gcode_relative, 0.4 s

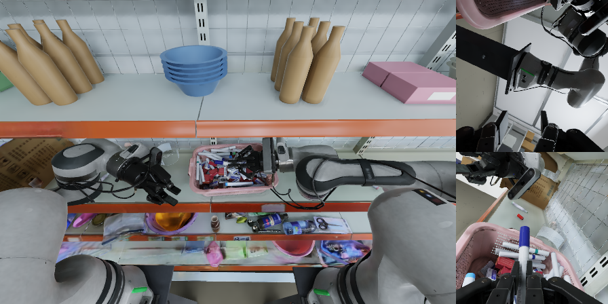R 389 -6 134, 15 95 -28, 89 -1 46, 13. L 217 166 181, -45 -88 -18, 26 -32 91, 45. Camera -29 2 622, 70 1 -71, 1 -100 -1

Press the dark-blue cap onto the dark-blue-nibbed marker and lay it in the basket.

T1 G91 G1 X31.9 Y-7.0 Z-11.7 A-0.8 B-1.7 C-2.8 S0.3
T2 G91 G1 X0.7 Y-0.2 Z0.0 A-0.2 B0.0 C-0.1 S44.9
